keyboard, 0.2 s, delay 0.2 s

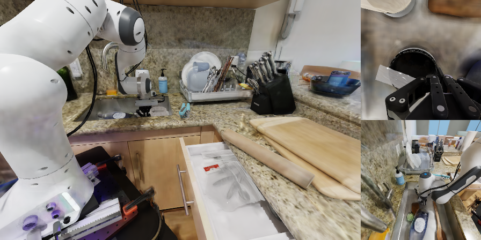R -238 480 927, -2 100 0, -97 -2 -25, 6. Camera 508, 0 46 89, 100 0 0

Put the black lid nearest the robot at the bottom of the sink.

> a1 r1 x6
